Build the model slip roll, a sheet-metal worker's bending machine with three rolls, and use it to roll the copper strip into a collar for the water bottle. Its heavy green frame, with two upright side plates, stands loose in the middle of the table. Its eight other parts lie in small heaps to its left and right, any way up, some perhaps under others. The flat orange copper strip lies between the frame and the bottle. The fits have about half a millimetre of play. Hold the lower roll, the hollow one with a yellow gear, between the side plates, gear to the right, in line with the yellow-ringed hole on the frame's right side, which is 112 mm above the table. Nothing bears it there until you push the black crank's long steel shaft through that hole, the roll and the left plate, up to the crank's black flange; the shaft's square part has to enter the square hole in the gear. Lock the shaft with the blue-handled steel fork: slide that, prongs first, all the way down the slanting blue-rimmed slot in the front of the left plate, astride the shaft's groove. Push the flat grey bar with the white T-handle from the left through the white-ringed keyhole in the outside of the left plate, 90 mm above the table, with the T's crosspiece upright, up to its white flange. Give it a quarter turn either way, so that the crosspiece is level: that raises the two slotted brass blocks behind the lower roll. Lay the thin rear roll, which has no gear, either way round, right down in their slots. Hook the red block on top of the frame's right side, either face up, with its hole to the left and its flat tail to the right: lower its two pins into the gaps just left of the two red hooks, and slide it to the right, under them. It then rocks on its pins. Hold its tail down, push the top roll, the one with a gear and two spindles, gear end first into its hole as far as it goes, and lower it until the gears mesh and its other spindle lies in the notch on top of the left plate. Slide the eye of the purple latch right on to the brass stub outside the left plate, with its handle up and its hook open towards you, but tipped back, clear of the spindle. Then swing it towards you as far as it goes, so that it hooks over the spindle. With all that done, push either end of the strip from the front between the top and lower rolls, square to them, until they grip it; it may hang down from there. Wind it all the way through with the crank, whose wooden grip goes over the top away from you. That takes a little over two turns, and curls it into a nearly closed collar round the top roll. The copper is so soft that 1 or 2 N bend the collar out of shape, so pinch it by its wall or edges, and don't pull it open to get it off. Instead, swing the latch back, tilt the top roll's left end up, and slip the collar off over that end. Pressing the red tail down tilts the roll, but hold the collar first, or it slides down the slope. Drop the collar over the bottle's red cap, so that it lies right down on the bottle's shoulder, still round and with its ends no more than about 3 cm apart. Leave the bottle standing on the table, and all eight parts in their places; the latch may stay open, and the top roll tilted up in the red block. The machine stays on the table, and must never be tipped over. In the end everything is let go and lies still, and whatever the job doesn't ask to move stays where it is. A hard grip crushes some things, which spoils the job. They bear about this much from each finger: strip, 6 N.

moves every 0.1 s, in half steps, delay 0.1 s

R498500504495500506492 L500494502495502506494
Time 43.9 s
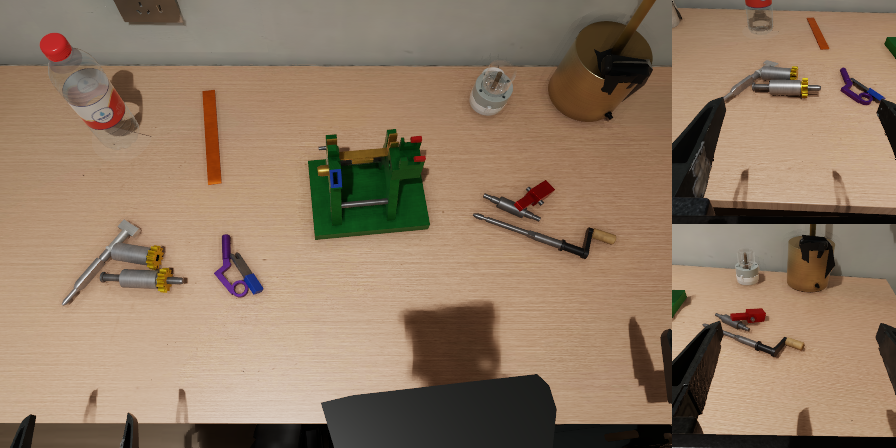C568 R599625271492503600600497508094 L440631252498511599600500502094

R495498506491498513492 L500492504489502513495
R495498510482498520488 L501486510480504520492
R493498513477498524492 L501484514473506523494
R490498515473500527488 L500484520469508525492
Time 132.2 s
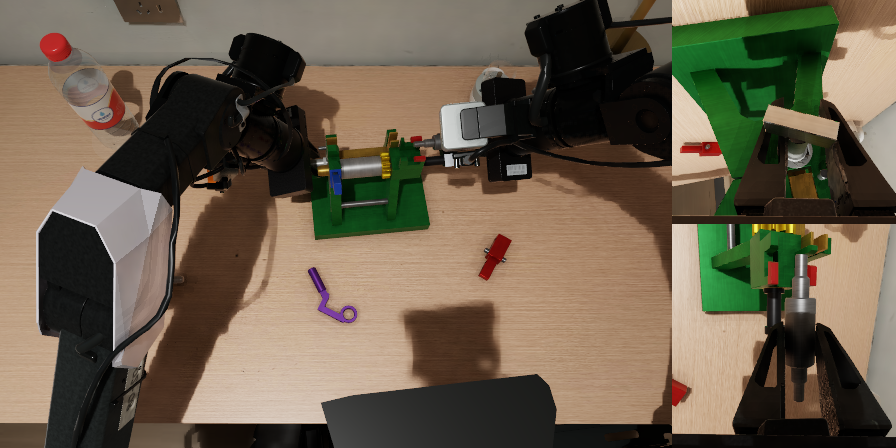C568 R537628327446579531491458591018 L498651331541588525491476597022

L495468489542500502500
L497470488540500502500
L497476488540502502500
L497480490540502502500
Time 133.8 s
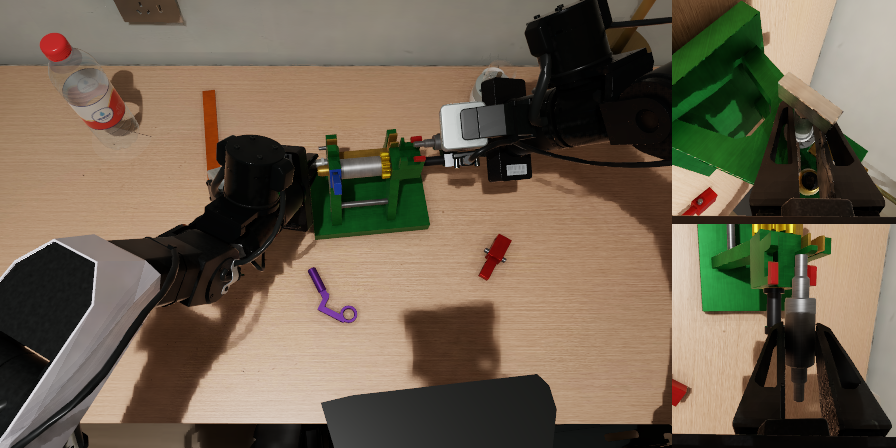C568 R537628327446579531491458591018 L497647331537555575494421561012

L499498494500500502489
L499498494500500500489
L503496494492502499490
L505494492484502498490
L505496492472502497490
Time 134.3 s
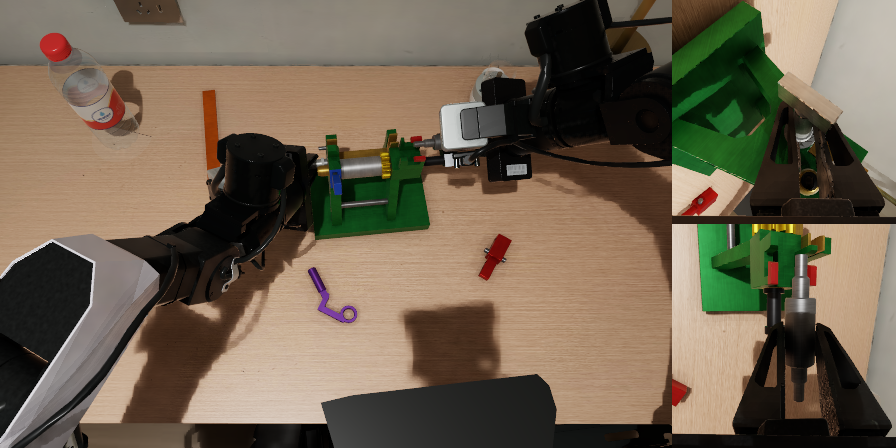C568 R537628327446579531491458591018 L497648331537557573494423564011

L505496492466502496490
L505496492460504496490
L506496497458504494490
L506498499458502494490
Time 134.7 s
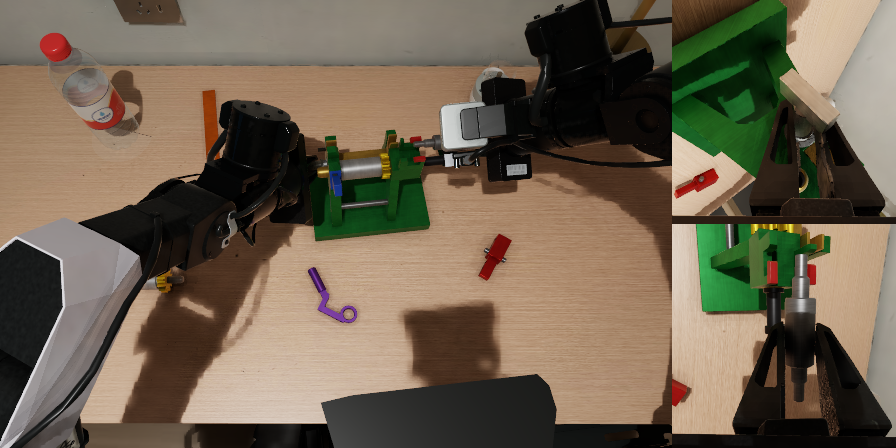C568 R537628327446579531491458591018 L497648330538573557493441580012

L506498499458502496490
L506498499460502496490
L506500501460502494490
L506500501468502495490
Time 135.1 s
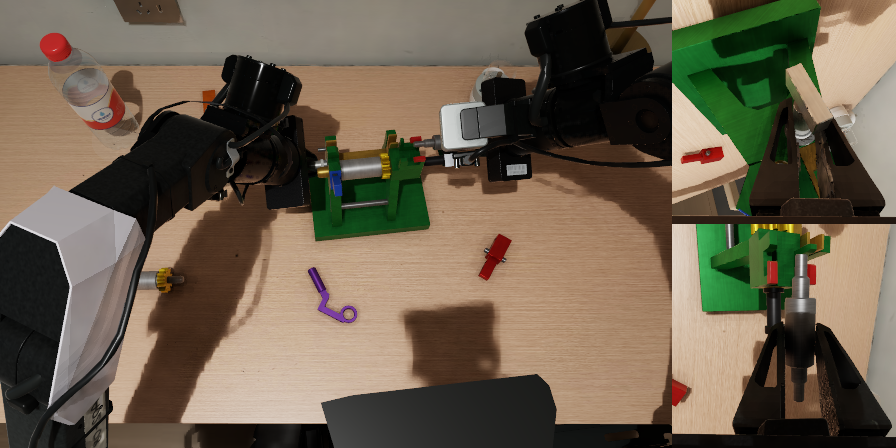C568 R537628327446579531491458591018 L497648329540585535492466594012

L506500503476502495490
L506500503486502497490
L506500505
L506498505
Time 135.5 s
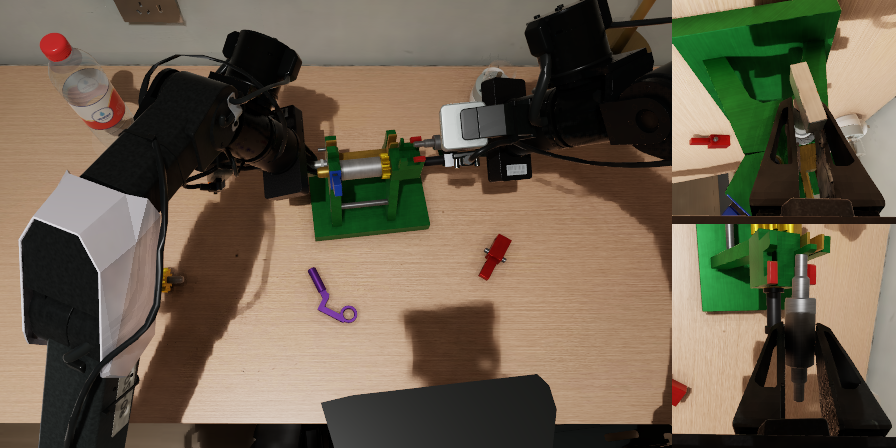C568 R537628327446579531491458591018 L497648329541588522492480598012

L506498503
L506498505
L506498503
L506498503
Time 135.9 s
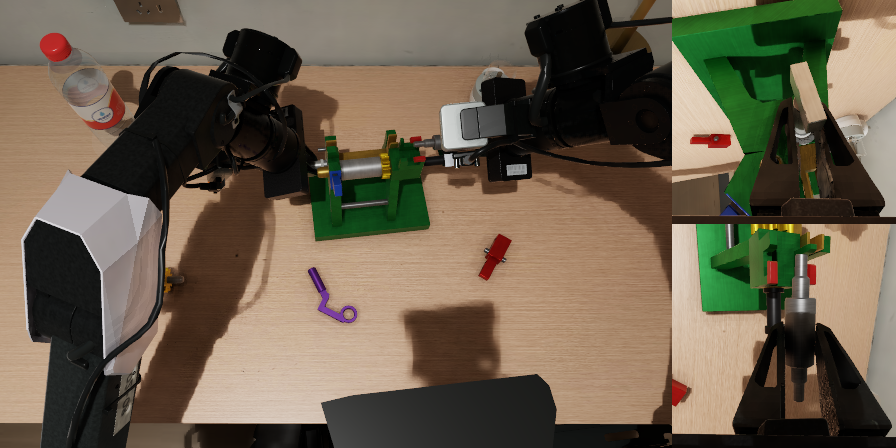C568 R537628327446579531491458591018 L497648329541589521492480598012

L506496503
L506496503
L506496503
L504496502502500498514
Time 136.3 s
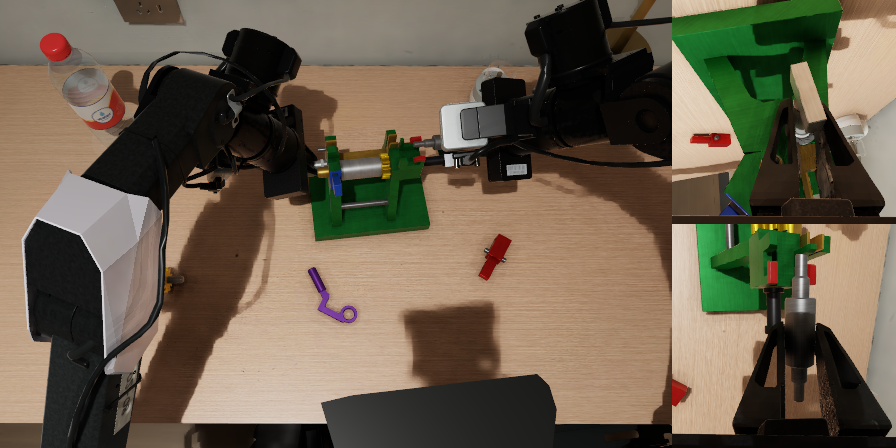C568 R537628327446579531491458591018 L497648329542588521492481598012

L504498502502500498509
L502500502502500500506
L492506497
L492504497
